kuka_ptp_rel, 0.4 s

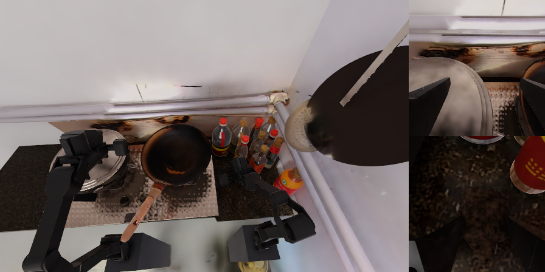R joints 13 85 36 -8 0 0, 323 -232 33, 52 13 -84, 24 -97 0, 49. L joints -1 68 81 -42 -1 0, 357 307 357, 87 0 -49, 0 -100 0, 86. Camera -60 -62 885, 62 -3 -79, -6 -100 -2

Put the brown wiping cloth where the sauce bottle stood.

R: PTP_REL {A1 -0.04, A2 1.89, A3 -0.26, A4 2.18, A5 -0.22, A6 -0.86}
R: GRIP(44.6)
